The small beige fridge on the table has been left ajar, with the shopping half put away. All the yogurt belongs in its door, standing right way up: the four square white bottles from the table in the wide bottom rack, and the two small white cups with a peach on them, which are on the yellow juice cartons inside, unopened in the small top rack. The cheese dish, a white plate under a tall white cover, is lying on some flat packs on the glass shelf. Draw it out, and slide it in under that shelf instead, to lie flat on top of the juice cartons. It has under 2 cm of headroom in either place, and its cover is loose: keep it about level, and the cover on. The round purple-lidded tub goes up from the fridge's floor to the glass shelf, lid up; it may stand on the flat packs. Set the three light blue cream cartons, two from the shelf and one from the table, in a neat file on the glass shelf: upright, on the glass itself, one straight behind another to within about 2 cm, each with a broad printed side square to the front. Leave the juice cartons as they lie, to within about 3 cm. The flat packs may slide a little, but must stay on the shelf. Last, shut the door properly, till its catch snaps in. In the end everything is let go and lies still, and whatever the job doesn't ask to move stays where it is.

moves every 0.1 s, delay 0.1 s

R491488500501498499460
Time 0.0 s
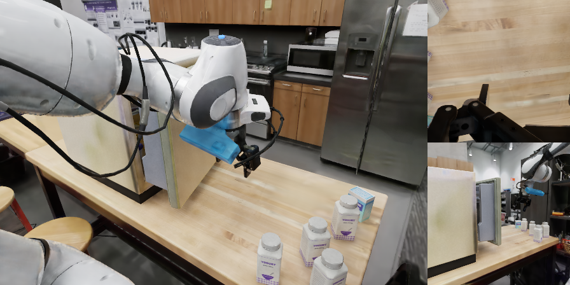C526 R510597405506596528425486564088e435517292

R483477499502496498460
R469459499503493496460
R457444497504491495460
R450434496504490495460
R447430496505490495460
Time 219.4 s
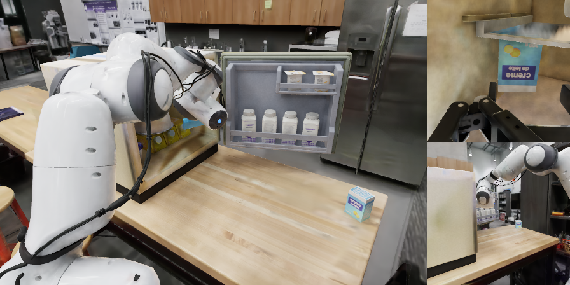C526 R465573529458493591409500458073e455533368

R501501502
hold
hold
hold
R497500510500500500514
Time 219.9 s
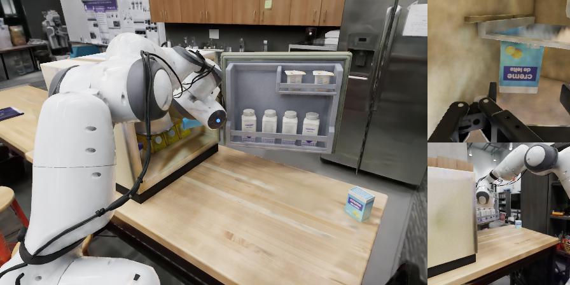C526 R465573529459493591409500459073e455533368

R493500519500500500514
R489499527500500500513
R486500531
R489501526
R492501524
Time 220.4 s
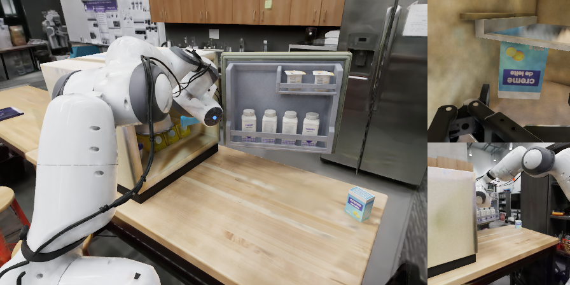C526 R462572534459493591409502460087e454535371

R495500522
R496499520
R497499516
R497500514
R497500513
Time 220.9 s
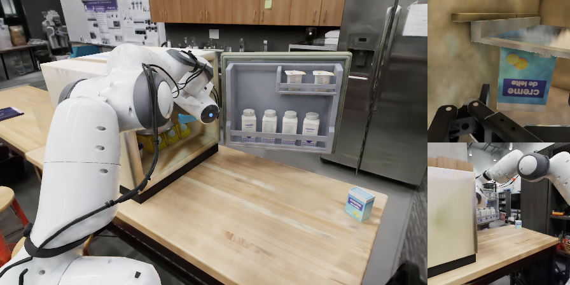C526 R459572541460493591409502460087e453540376

R497500513
R497500513
R497500513
R497500511
R498501508
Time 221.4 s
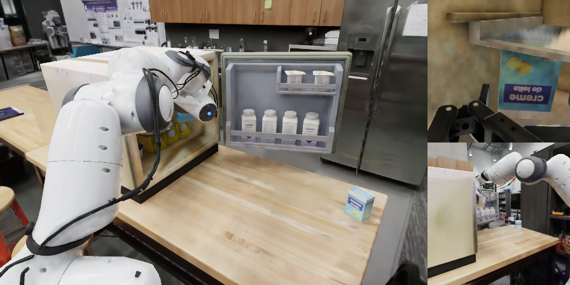C526 R458572544460493591408502460087e453543379

R499501505
R500501504
R501500503
R501500502
hold
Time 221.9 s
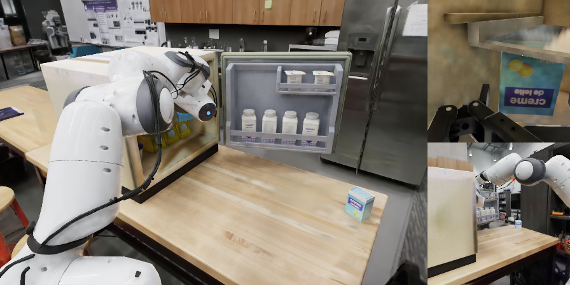C526 R458572546460493591408502460087e453544380

hold
hold
hold
hold
hold
